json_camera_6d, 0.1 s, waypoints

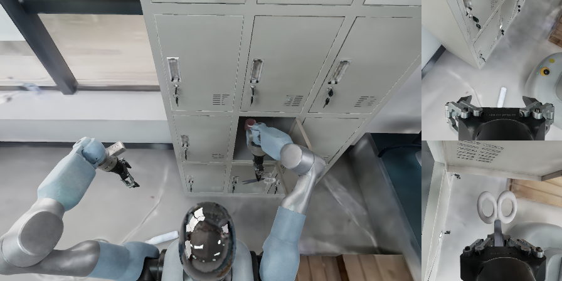R 255 207 1312, 8 81 58, 15 56 -81, 17. L -337 163 1084, 26 42 87, 50 71 -50, 103. Camera 1778, 0 -56 -83
{"right": {"position": [0.255, 0.207, 1.312], "rotation": [0.986, -0.150, 0.073, 0.146, 0.563, -0.814], "gripper": 0.017}, "left": {"position": [-0.337, 0.163, 1.084], "rotation": [0.824, -0.565, 0.032, 0.504, 0.707, -0.495], "gripper": 0.103}}

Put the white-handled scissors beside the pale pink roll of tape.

{"right": {"position": [0.255, 0.191, 1.324], "rotation": [0.986, -0.149, 0.073, 0.145, 0.563, -0.814], "gripper": 0.000}, "left": {"position": [-0.336, 0.164, 1.084], "rotation": [0.825, -0.565, 0.030, 0.503, 0.708, -0.495], "gripper": 0.103}}
